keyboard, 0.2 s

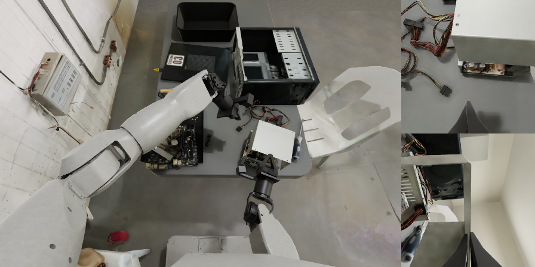R 259 681 269, 35 -4 94, 6 -100 -7, 3. L 153 674 433, 60 79 -16, -26 0 -97, 0. Base. Head 0 62. Camera 855, 0 88 47, 100 0 0

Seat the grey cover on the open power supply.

R> a1 f3 w1 x3 L> d4 f3 s1
